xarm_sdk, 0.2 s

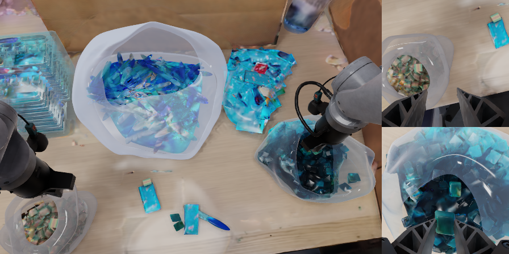R 375 -363 122, 1 0 -100, 39 -92 0, 15. L 310 226 223, 0 0 -100, -22 -97 0, 30. Camera 97 -15 843, 46 -7 -88, -14 -99 0
right.set_servo_cartesian([375.5, -363.0, 121.9, 179.7, -0.4, 22.7])
right.set_gripper_position(154)
left.set_servo_cartesian([310.5, 226.3, 222.7, 179.8, -0.2, -12.9])
left.set_gripper_position(312)

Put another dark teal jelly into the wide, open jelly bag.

right.set_servo_cartesian([375.1, -363.2, 109.5, 179.8, -0.1, 22.6])
right.set_gripper_position(140)
left.set_servo_cartesian([310.6, 226.3, 222.9, 179.8, -0.2, -12.9])
left.set_gripper_position(314)
